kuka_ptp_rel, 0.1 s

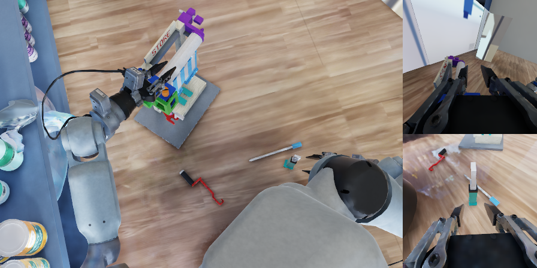R joints -124 67 53 78 11 28 -38, 38 -411 80, 64 29 -71, 42 -91 1, 49. L joints 26 -82 6 -79 -23 31 54, 499 -228 475, 3 -97 -22, -98 -8 21, 30. Camera 116 44 1433, 19 -20 -96, -72 -69 0

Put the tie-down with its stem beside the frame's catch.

R: PTP_REL {A1 1.68, A2 0.06, A3 -0.84, A4 -0.93, A5 -0.55, A6 -0.03, A7 0.34}
R: GRIP(37.6)
